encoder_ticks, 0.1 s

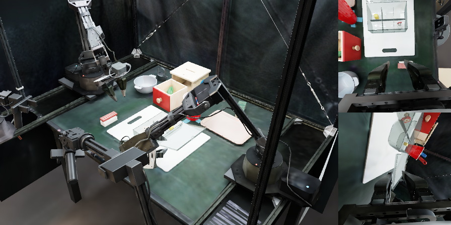R joints 47 35 1 -43 100 33, -142 -144 71, 87 7 -49, 43 42 80, 28. L joints -24 -21 47 18 39 -35, -81 173 123, 1 -47 -88, -100 -1 -1, 45. Camera -838 -773 891, 61 54 -58, 66 -75 0
2584,2451,2064,1564,3187,2423,28,1770,1812,2582,2258,2497,1647,45

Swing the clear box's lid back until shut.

2567,2414,2059,1579,3167,2280,23,1770,1812,2582,2258,2497,1647,46
